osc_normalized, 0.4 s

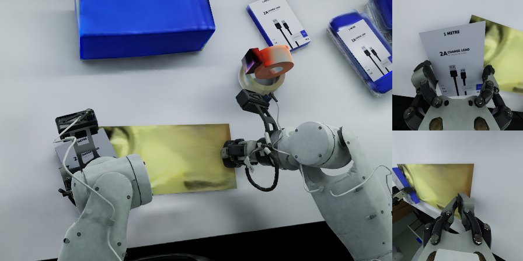R 371 -114 11, 23 46 -86, -4 -87 -49, 0. L 357 160 16, 32 7 -95, 22 -98 0, 108. Camera 174 177 863, 28 -26 -93, -14 -96 22

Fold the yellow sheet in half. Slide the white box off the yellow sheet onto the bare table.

[0.000, 0.000, 0.000, 0.000, 0.000, 0.000, 1.00, -0.088, 0.546, -0.003, -0.005, 0.007, 0.088, -0.44]
